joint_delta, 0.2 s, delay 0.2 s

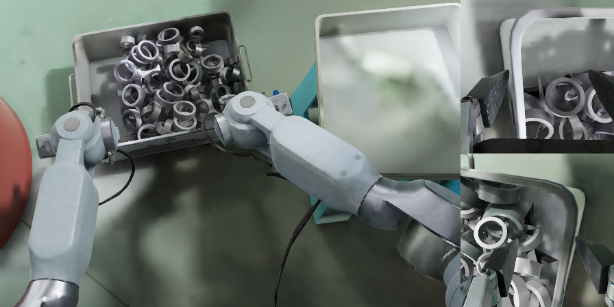R joints -23 83 -30 54 133 28 47, 609 -13 96, 44 6 -90, -88 -19 -44, 57. L joints 39 -71 -11 -64 -116 -12 -57, 603 265 104, 41 2 -91, 91 5 41, 75. Camera 105 61 1195, 36 -5 -93, -15 -99 0

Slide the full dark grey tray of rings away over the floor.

R521505503488499487468495 L477496497513503507527497
